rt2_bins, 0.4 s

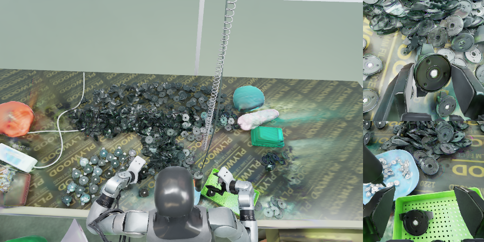R 215 -156 96, 43 74 -53, 80 -58 -17, 69. L 264 160 101, 51 -44 -74, -61 -79 5, 42. Camera -143 1 1114, 57 -2 -82, -2 -100 1

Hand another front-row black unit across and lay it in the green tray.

0 164 137 152 88 56 165 42 169 46 148 71 117 145 255
